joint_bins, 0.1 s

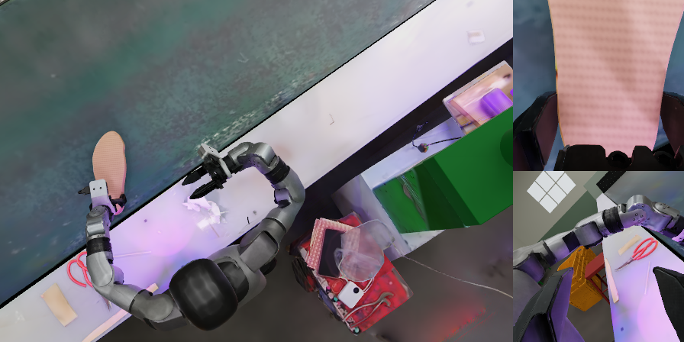R joints -30 -54 -10 -7 88 71 52, 229 -83 228, 5 100 1, 73 -3 -68, 60. L joints -73 41 -72 44 -74 44 -9, 391 138 -17, 40 -23 -89, -47 -88 2, 70. Camera 9 -138 1468, 13 -9 -99, -59 -81 0

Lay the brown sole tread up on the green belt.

128 128 128 128 128 128 128 189 128 128 128 128 128 128 128 141
